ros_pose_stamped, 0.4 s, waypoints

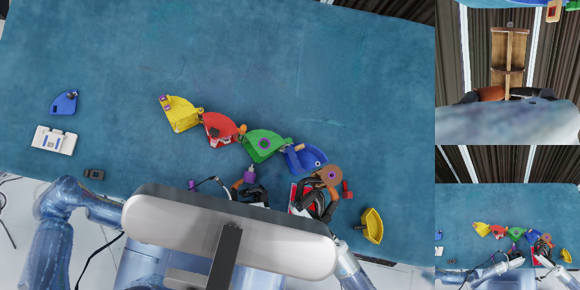R 350 -215 255, 96 -28 -1, 27 96 -5, 3, tips 5 105 100, -7 112 129, -13 79 74, -29 85 66, -47 88 59. L 324 -70 54, 77 9 -63, -4 -98 -19, 45, tips -1 97 120, 14 137 136, 23 76 92, 36 81 76, 55 87 71. Camera 216 -5 1103, 18 4 -98, 23 -97 0
right_pose: {position: {x: 0.3502, y: -0.2148, z: 0.2548}, orientation: {x: 0.082, y: 0.706, z: -0.115, w: 0.694}}
right_gripper: {position: 0.0034}
right_thumb: {thumb_x: 0.0046, thumb_y: 0.1047, thumb_z: 0.0997}
right_index: {index_x: -0.0073, index_y: 0.1121, index_z: 0.1291}
right_middle: {middle_x: -0.0129, middle_y: 0.0787, middle_z: 0.0738}
right_ring: {ring_x: -0.0289, ring_y: 0.0846, ring_z: 0.0657}
right_little: {little_x: -0.0466, little_y: 0.0877, little_z: 0.0590}
left_pose: {position: {x: 0.3237, y: -0.0697, z: 0.0543}, orientation: {x: -0.902, y: 0.060, z: -0.422, w: 0.076}}
left_gripper: {position: 0.0448}
left_thumb: {thumb_x: -0.0007, thumb_y: 0.0966, thumb_z: 0.1199}
left_index: {index_x: 0.0143, index_y: 0.1375, index_z: 0.1358}
left_middle: {middle_x: 0.0229, middle_y: 0.0760, middle_z: 0.0915}
left_ring: {ring_x: 0.0364, ring_y: 0.0814, ring_z: 0.0755}
left_little: {little_x: 0.0548, little_y: 0.0872, little_z: 0.0714}

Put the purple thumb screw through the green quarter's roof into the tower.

right_pose: {position: {x: 0.3504, y: -0.2157, z: 0.2542}, orientation: {x: 0.081, y: 0.705, z: -0.116, w: 0.695}}
right_gripper: {position: 0.0000}
right_thumb: {thumb_x: 0.0045, thumb_y: 0.1046, thumb_z: 0.0999}
right_index: {index_x: -0.0074, index_y: 0.1128, index_z: 0.1294}
right_little: {little_x: -0.0466, little_y: 0.0877, little_z: 0.0588}
left_pose: {position: {x: 0.3407, y: -0.0638, z: 0.0181}, orientation: {x: -0.901, y: 0.060, z: -0.422, w: 0.075}}
left_gripper: {position: 0.0520}
left_thumb: {thumb_x: -0.0008, thumb_y: 0.0972, thumb_z: 0.1191}
left_index: {index_x: 0.0143, index_y: 0.1373, index_z: 0.1358}
left_middle: {middle_x: 0.0228, middle_y: 0.0760, middle_z: 0.0915}
